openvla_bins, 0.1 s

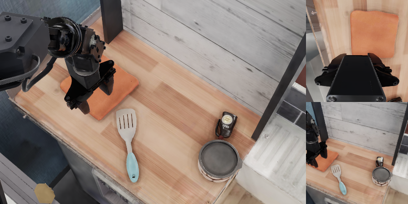R -99 -8 703, 0 48 88, 68 -64 35, 41. Camera 669, 0 -48 -88

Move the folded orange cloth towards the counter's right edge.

124 127 129 130 128 127 206
